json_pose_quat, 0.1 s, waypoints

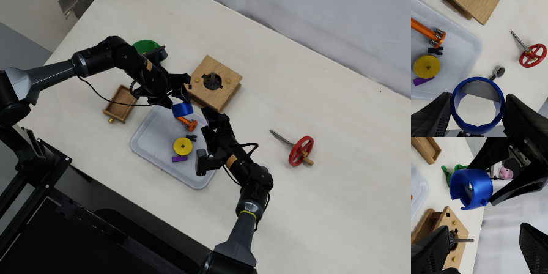R 297 -66 241, 41 85 -32, 34 18 92, 65. L 311 32 224, 13 -55 -83, 47 -70 54, 51. Camera -31 -272 1307, 26 17 -95, 54 -84 0
{"right": {"position": [0.297, -0.066, 0.241], "rotation": [0.064, 0.270, 0.766, 0.580], "gripper": 0.065}, "left": {"position": [0.311, 0.032, 0.224], "rotation": [0.295, 0.921, 0.252, -0.009], "gripper": 0.051}}

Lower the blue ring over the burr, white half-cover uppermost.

{"right": {"position": [0.306, -0.079, 0.241], "rotation": [0.025, 0.373, 0.732, 0.569]}, "left": {"position": [0.313, 0.046, 0.203], "rotation": [0.200, 0.953, 0.225, 0.028], "gripper": 0.040}}
